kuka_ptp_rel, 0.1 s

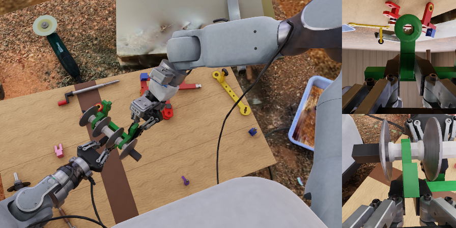R joints 23 57 -93 84 56 18 -52, 345 40 341, -41 71 -57, 87 50 0, 10. L joints -12 -27 105 -108 124 26 5, 379 81 296, 45 -78 -42, 87 50 0, 17. Camera 101 9 1213, 30 -11 -95, -35 -94 0

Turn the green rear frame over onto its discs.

R: PTP_REL {A1 0.04, A2 -0.05, A3 0.04, A4 0.08, A5 0.02, A6 0.07, A7 -0.02}
R: GRIP(0.0)
L: PTP_REL {A1 0.07, A2 -0.05, A3 0.02, A4 0.08, A5 -0.01, A6 0.04, A7 0.05}
L: GRIP(26.4)
